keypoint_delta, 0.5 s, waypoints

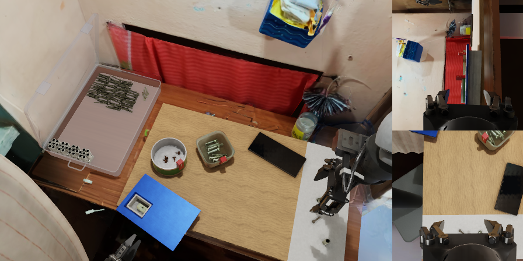R 270 713 248, -16 99 5, 29 1 96, 79. L -150 831 170, 55 -1 84, 1 100 0, 68. Camera 896, 0 86 51, 100 0 0

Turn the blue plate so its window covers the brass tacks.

R500500500498500496501500504 L518501529501496499502505499
